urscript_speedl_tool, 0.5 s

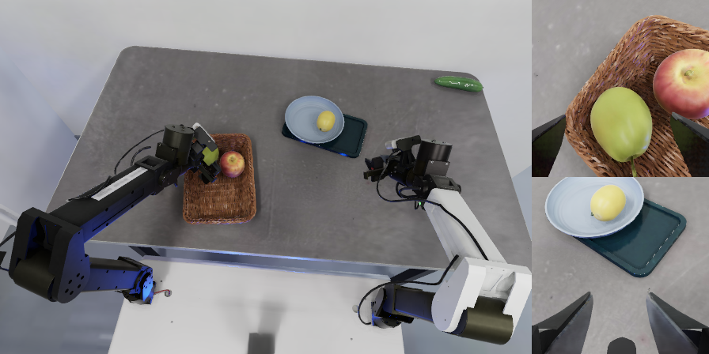R 313 712 439, -30 64 71, 95 10 31, 41. L -156 728 471, 24 70 67, 67 38 -64, 82. Camera 848, 2 88 47, 100 -2 0

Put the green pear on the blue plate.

speedl(in_tool([0.000, 0.000, 0.000, 0.00, 0.00, 0.00]), a=5) # right
rq_move(128) # right
speedl(in_tool([-0.057, 0.005, 0.119, 0.02, 0.10, -0.02]), a=5) # left
rq_move(1) # left
